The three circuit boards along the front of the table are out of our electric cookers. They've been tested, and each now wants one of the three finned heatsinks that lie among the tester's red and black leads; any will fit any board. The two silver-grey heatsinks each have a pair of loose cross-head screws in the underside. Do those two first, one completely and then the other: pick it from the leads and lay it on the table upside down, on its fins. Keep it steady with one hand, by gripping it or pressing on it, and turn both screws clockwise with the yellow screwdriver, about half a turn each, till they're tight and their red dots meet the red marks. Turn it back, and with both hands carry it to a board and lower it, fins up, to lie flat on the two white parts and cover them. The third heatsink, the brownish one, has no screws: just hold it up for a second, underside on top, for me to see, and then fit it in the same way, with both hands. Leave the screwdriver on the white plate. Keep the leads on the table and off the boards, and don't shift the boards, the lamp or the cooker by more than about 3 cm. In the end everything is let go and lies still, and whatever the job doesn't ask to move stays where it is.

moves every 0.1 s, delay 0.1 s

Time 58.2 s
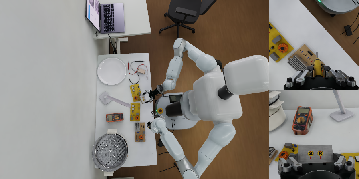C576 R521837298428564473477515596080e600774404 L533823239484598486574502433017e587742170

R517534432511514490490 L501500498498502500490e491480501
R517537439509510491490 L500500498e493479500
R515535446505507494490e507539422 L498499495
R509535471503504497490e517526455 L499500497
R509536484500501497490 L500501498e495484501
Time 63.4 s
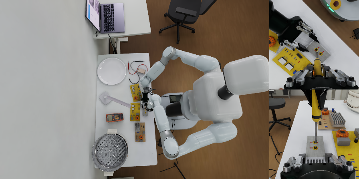C576 R528862281503550413400500496044e580773395 L528833279484597484573501432017e554723210

hold
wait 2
L501503501499501500490
L503507502499502501490
L502507501
L503507500
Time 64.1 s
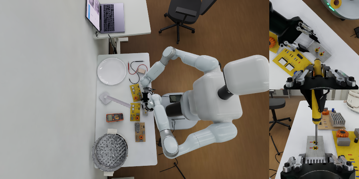C576 R528862281503550413400500496044e580773395 L528835279483597483572501431017e553723211

L501505501
L500505500
L500504500
L500503500
L500502501
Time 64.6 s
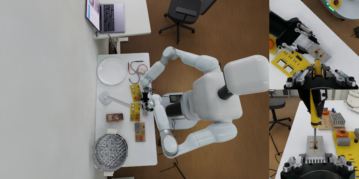C576 R528862281503550413400500496044e580773395 L528836279483597484572501430017e553724212

L499502501
L498502500
L498501498
L500501499
L501502500
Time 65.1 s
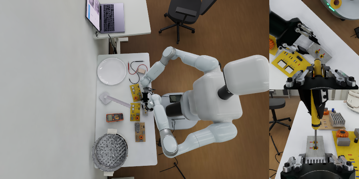C576 R528862281503550413400500496044e580773395 L528837280483597484572501430017e553724212

L501502500
hold
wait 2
L500501500500514500490
L500501500499528500490
L500501500500532500490
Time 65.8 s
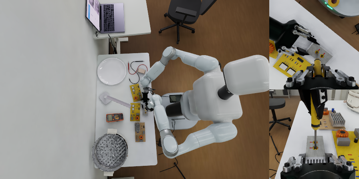C576 R527862281503550413400500496044e580773395 L528837280480597487556500417017e554723210

L500500500500531500490e505494485
L501500500500531500490e506496484
L501501500500531500490
L501501499500531499490
L501501499501531499490
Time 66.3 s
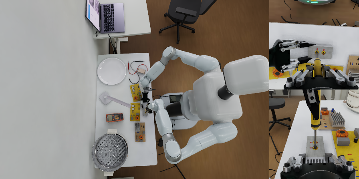C576 R527862281503550413400500496044e580773395 L527837280476597500499500400017e556718204

L501500499501531500490
L501500499500531500490
L501501500500531500490e506498488
L501501499500530499490e506498489
L501501499500529499490
